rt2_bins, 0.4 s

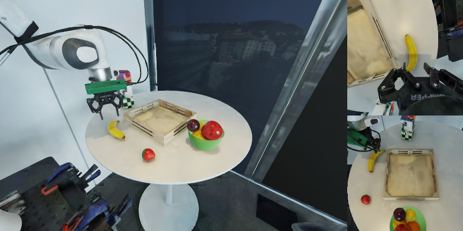R 427 125 86, 0 -2 -100, -92 40 -1, 65. Camera 155 -410 397, 72 48 -49, 57 -82 3

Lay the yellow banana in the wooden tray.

0 128 128 128 128 128 128 69
